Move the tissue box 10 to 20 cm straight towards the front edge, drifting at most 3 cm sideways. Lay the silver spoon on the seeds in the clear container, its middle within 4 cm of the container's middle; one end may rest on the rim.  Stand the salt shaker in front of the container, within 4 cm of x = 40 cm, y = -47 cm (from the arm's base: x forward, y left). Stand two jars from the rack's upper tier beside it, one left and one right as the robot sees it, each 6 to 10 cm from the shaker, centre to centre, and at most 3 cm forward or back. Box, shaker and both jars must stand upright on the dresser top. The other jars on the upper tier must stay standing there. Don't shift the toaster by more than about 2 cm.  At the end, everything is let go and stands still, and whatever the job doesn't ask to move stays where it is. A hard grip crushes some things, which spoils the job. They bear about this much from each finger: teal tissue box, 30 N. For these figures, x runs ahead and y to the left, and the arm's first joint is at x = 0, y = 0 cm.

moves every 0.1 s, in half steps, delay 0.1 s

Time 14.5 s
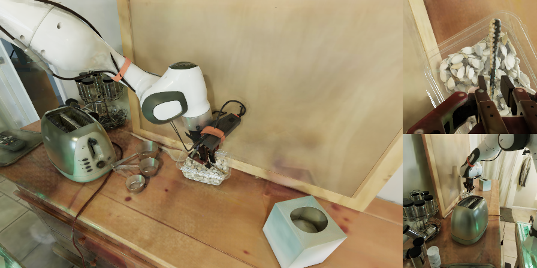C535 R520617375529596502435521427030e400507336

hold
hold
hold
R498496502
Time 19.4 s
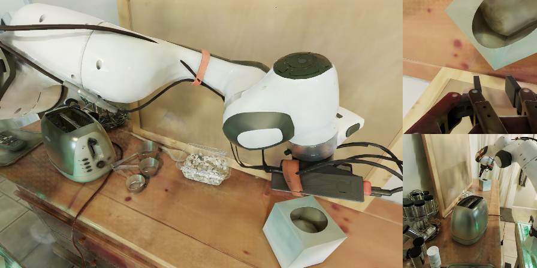C535 R581590330548587512420538546035e431527321

R510518509
R509518507
R507516505
R507512503
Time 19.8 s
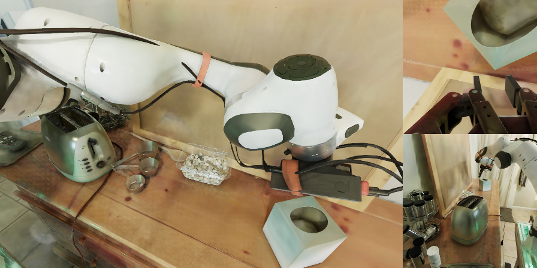C535 R582591331548587512420538547035e432529322

R504506499
R501498496
R501496494
R499494494
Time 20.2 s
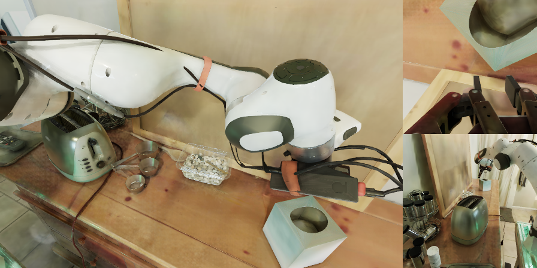C535 R583592331548587511421538547035e432530322

R498498498
R496500501
R496500501
R496500501
R496500501
R496500501
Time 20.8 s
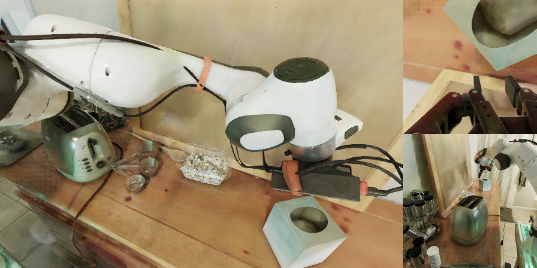C535 R583592331549587510421539547035e432530322

R496500499
hold
R496500499
hold
R510518509506502499500
R525534516510506496500
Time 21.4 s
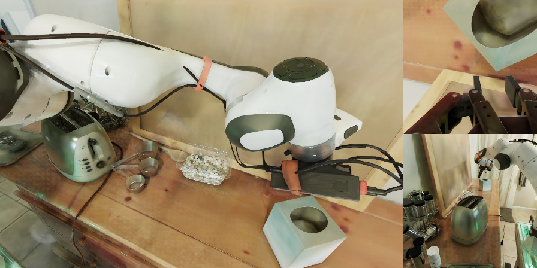C535 R583592331548587510421539547035e433531322

R539548526515508493500
R554558531519510491500
R558558529516508489500
R557554523514506489500
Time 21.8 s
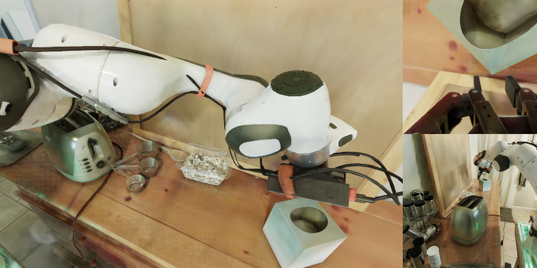C535 R585599334549586512423536553035e435534322

R547546512511502492500
R539540504507502493500
R521524478503500495500
R503510457501500496500
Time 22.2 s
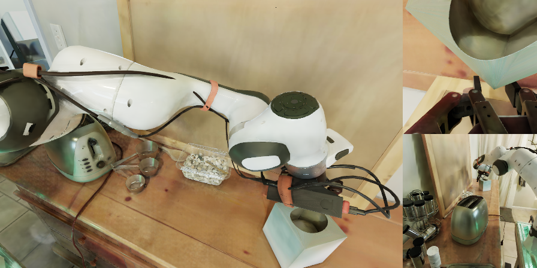C535 R588607334550586512424536554035e437539322

R488502439498498498500
R474500427496496499500
R462498419494496501500
R453496417494496501500
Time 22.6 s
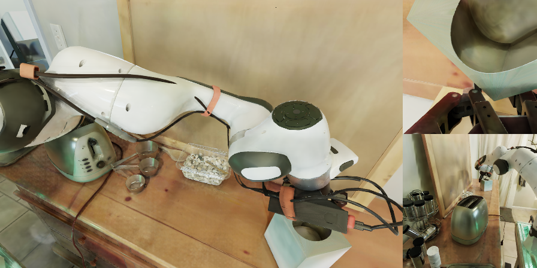C535 R586608323550586509425538554035e436536320

R462496442496496501500
R461496448496494501500
R464498453496494501500
R466498453496494501500
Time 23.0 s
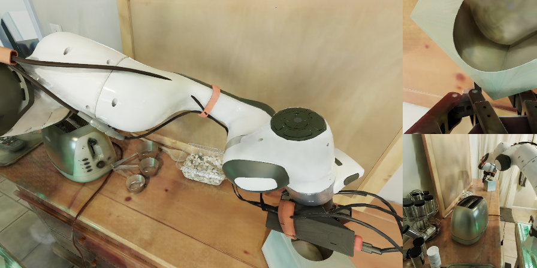C535 R582607316548587508424537553035e434531319

R474498466
R476498467
R481498471
R483498470
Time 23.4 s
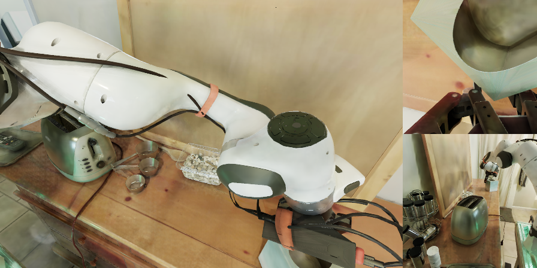C535 R579608311547588507423537553035e433528318

R485498472
R487498474
R487498474
R488498476
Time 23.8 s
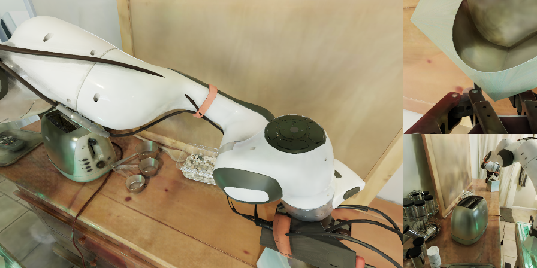C535 R577608308547588507423537552035e432526317

R490496479
R493496485
R496496490501496496500
R499496494501496496500
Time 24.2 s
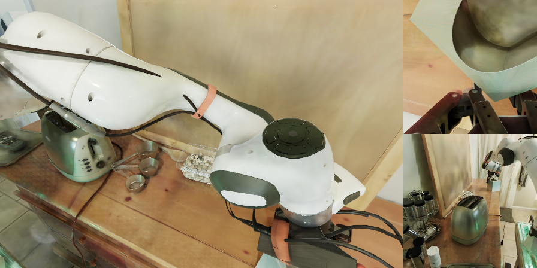C535 R575608306547588506423537552035e431525317

R501496496501496496500
R501496496
R502496498
R502496498
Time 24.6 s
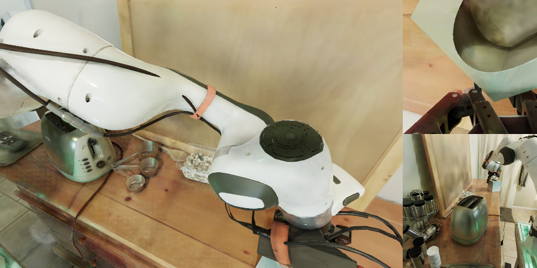C535 R575608305548588507423538551035e431524316

hold
hold
R503500504
hold
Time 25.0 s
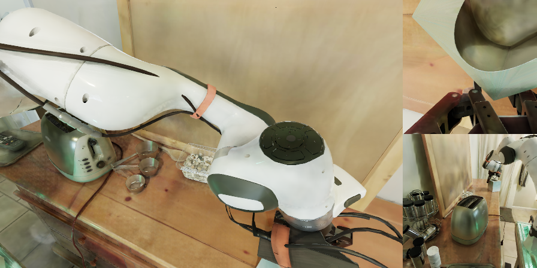C535 R575607305548587508423538551035e431524315

hold
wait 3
R490466512
R478432524
R460416529500500500505
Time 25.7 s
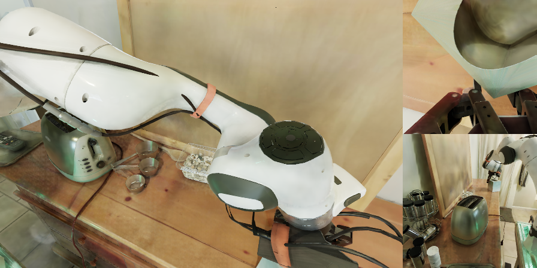C535 R576603307550586509423539551035e428521316

R443414526498502502505
R419434528499502508505
R403454528498504514500
R413476523498504514500
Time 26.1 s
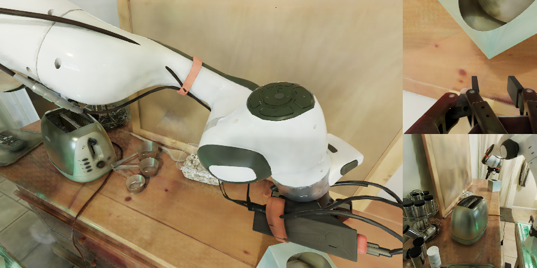C535 R570592312550586509423540550040e422515317

R407488528497504517500
R404494530497504517500
R396494534497504517500
R413494525498504514500
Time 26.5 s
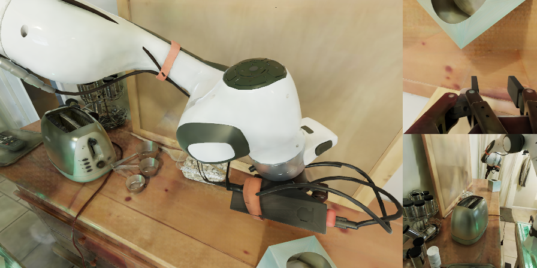C535 R558591319546589508421536549040e413507318

R411490525498504514500
R409488525498504514500
R401488529497506517500
R417488524498506514500
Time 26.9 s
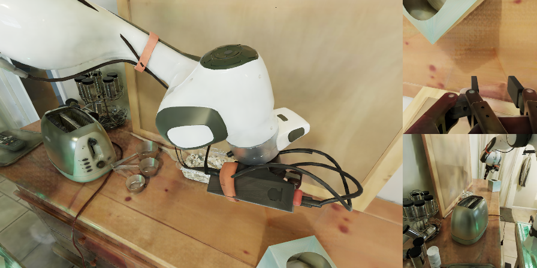C535 R548590324542590508419534548040e407503317

R413488525498504514505
R411486523498504514505
R403486526496506515500
R418486520498506512500
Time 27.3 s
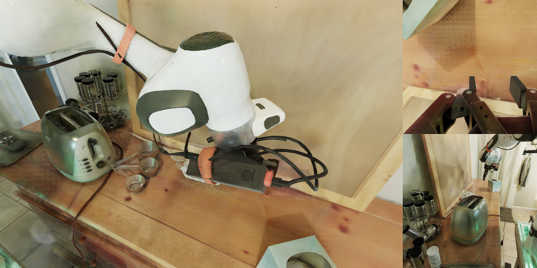C535 R538589330538592507417530547046e400498314

R417486522498506512500
R415486523498506514500
R407484524496506515500
R424484517496506513500
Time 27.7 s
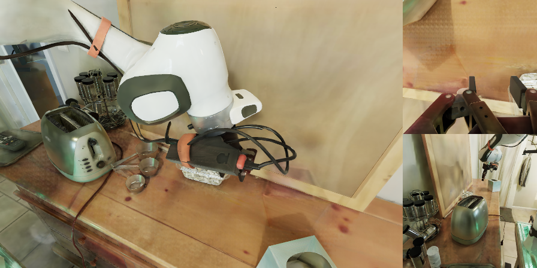C535 R525588338533594507415526546046e392494309

R422482517498506512500
R420482518496508513500
R412482521496508513500
R429484514496508511500
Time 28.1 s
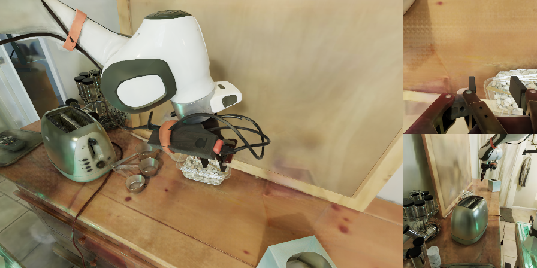C535 R516587343528596506414522546046e388492304

R426482517498508511500
R423484515496508511500
R416482520496508511500
R431484514495508509500
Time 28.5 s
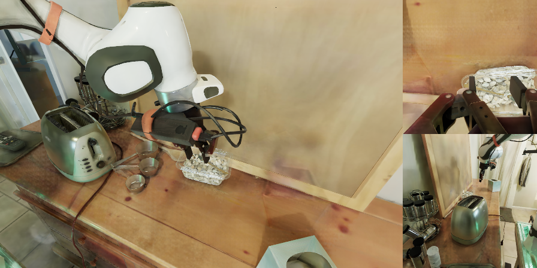C535 R505585349524597506413519545046e384490298

R431482514495508509505
R429484512494508511505
R422484517494508511505
R437484509493510509500
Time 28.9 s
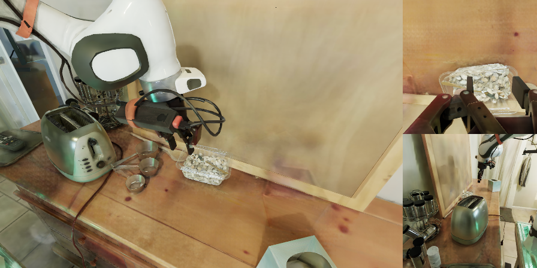C535 R492584356518598507411514544051e380490293

R437484511493510507500
R433484511491510510500
R423484515491510510500
R441486508491510508500
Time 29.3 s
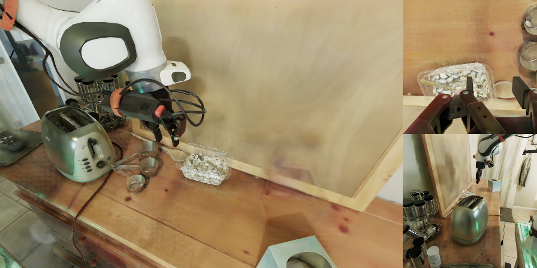C535 R483583361514599506411510544051e377489290

R441486508493510507500
R439486508491510508500
R429484514491510510500
R445486509491510508500
